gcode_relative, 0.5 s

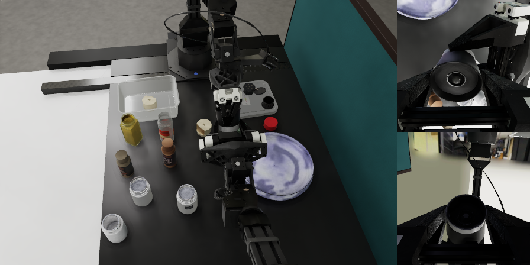R 33 -4 196, 7 98 -19, -100 6 -8, 50. L 28 8 217, 2 -51 -86, -8 -86 50, 59. Camera -98 -466 815, 7 59 -81, 99 -12 0

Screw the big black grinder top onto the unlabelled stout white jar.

T1 G91 G1 X0.0 Y0.0 Z0.0 A0.0 B0.0 C0.0 S8.4
T2 G91 G1 X0.2 Y0.1 Z0.3 A0.0 B0.0 C0.0 S55.7
